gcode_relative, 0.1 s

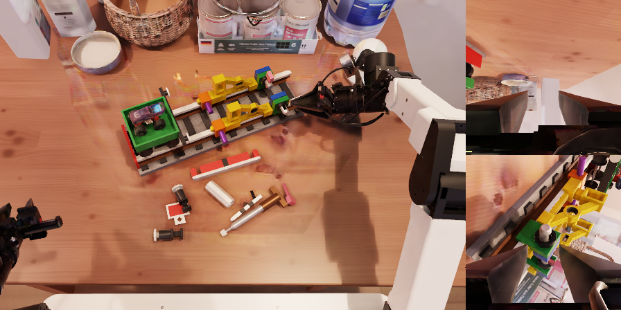R 482 -160 77, 16 88 -44, -21 47 86, 34. L 205 349 150, 79 20 -58, -25 97 0, 34. Camera 3 -4 784, 45 -2 -90, 2 -100 3

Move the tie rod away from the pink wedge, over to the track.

T1 G91 G1 X-8.3 Y-2.0 Z5.4 A-3.6 B0.7 C1.2 S32.9
T2 G91 G1 X0.0 Y0.0 Z0.0 A0.0 B0.0 C0.0 S33.5
